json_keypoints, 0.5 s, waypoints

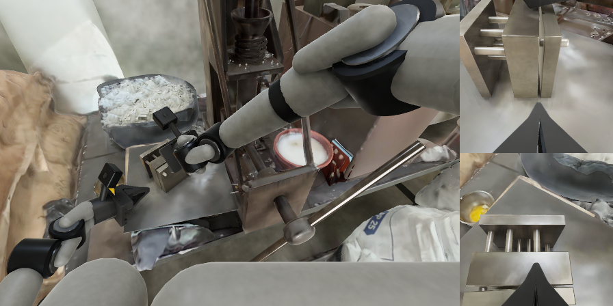R 494 220 198, 54 55 -63, 72 -69 1, 0. L 409 287 138, 68 -63 -37, -67 -74 1, 0. Base. Camera 63 60 640, 70 0 -72, 0 -100 -1
{"right": {"points": [428.5, 153.4, 274.0, 486.5, 226.6, 197.9, 500.9, 212.8, 198.2]}, "left": {"points": [327.2, 362.8, 181.8, 402.6, 279.8, 137.8, 416.1, 294.6, 137.6]}, "base": [0.0, 0.0, 0.000]}

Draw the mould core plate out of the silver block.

{"right": {"points": [422.7, 148.3, 263.4, 477.4, 220.0, 183.6, 492.0, 206.3, 183.7]}, "left": {"points": [330.4, 356.1, 167.1, 405.7, 272.5, 124.1, 419.3, 287.2, 124.2]}}
